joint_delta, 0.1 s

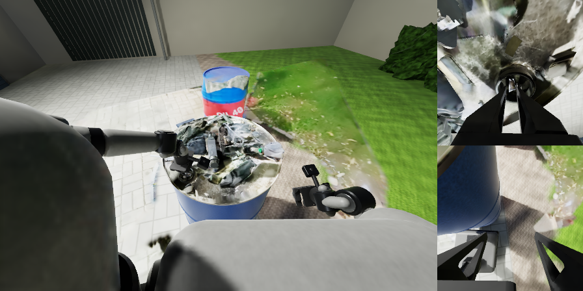R joints 44 48 26 -149 50 64 19, 347 -296 -17, 52 -8 -85, 8 -99 15, 89. L joints -60 54 -84 -104 -6 28 -52, 429 202 18, 0 0 -100, -97 23 0, 20. Torso joints 701. Base. Camera 66 60 556, 70 0 -72, -1 -100 0

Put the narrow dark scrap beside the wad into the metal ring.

L498503498491500503501502 B500500500
